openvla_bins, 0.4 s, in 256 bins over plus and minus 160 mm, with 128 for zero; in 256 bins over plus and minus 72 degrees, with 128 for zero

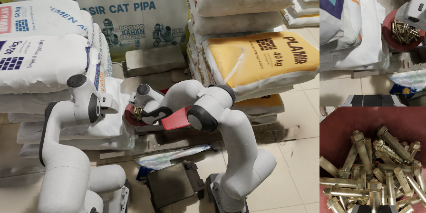R -99 14 1295, -5 36 93, -95 -31 7, 9. L -286 36 942, 2 45 89, 100 -2 -1, 17. Camera 1302, -2 -50 -87

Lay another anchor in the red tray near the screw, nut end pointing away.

180 120 126 120 156 187 15 128 128 128 128 128 128 59
